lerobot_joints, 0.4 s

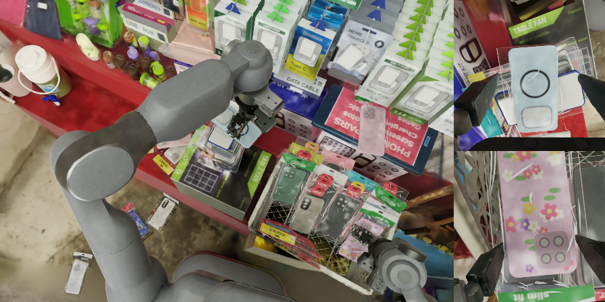R joints -117 13 86 138 -34 39 -74, 341 -344 359, 40 -6 -91, 16 99 0, 82. L joints 99 73 -71 -80 -61 3 77, 496 101 546, -2 -8 -100, -88 48 -2, 88. Camera 137 60 1392, 31 9 -95, 29 -96 0
{"right_j1.pos": -117.5, "right_j2.pos": 12.7, "right_j3.pos": 85.8, "right_j4.pos": 138.1, "right_j5.pos": -34.5, "right_j6.pos": 39.3, "right_j7.pos": -73.6, "right_grip.pos": 93, "left_j1.pos": 98.8, "left_j2.pos": 73.2, "left_j3.pos": -71.4, "left_j4.pos": -79.8, "left_j5.pos": -60.5, "left_j6.pos": 2.7, "left_j7.pos": 76.7, "left_grip.pos": 100}

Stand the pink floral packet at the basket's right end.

{"right_j1.pos": -119.5, "right_j2.pos": 12.8, "right_j3.pos": 84.6, "right_j4.pos": 138.2, "right_j5.pos": -37.9, "right_j6.pos": 38.2, "right_j7.pos": -71.2, "right_grip.pos": 46, "left_j1.pos": 98.5, "left_j2.pos": 75.0, "left_j3.pos": -70.5, "left_j4.pos": -78.8, "left_j5.pos": -60.4, "left_j6.pos": 5.4, "left_j7.pos": 77.1, "left_grip.pos": 100}
